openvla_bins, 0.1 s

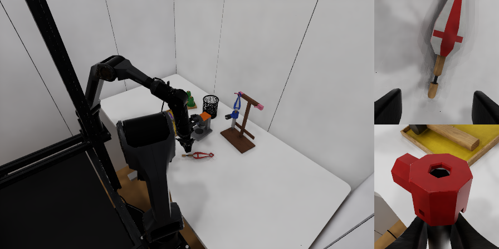R -132 97 799, -9 -20 98, 96 24 14, 18. L -2 87 832, 13 79 60, 25 56 -79, 53. Camera 696, 0 -75 -67

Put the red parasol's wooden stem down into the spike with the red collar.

128 128 128 128 128 128 0 130 129 128 130 132 130 133
